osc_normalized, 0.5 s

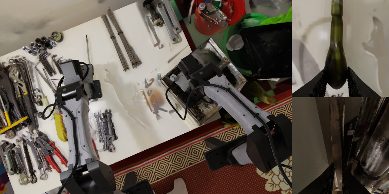R 265 -144 29, -22 22 -95, 25 -93 -27, 14. L 459 181 37, 14 -5 -99, -26 -97 1, 32. Camera 295 22 874, 6 -3 -100, -40 -92 0

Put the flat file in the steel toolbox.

[-0.003, -0.002, 0.002, -0.007, 0.002, -0.007, 1.00, 0.000, 0.000, 0.000, 0.000, 0.000, 0.000, 1.00]
